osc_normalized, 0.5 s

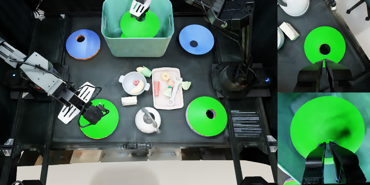R 240 0 183, 6 11 -99, 89 -45 0, 6. L -182 207 175, -9 -14 -99, -82 57 -1, 0. Camera -318 18 814, 31 -1 -95, -1 -100 1

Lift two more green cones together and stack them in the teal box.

[0.012, 0.079, -0.308, -0.001, 0.002, 0.014, -0.41, -0.007, -0.009, -0.265, 0.000, 0.000, 0.000, 1.00]
